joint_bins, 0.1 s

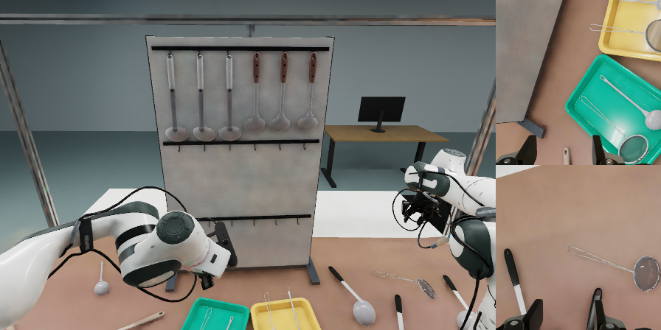R joints 23 -1 -41 -106 8 118 -7, 601 -682 392, 25 5 -97, -22 -97 -11, 48. L joints -29 -38 -36 -133 8 120 3, 241 130 451, 55 -4 -83, -78 -37 -50, 51. Camera -394 -2 1057, 92 1 -38, 2 -100 0

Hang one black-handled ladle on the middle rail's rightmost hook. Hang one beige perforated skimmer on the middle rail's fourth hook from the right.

117 142 128 137 137 124 118 139 128 140 121 131 128 124 127 148
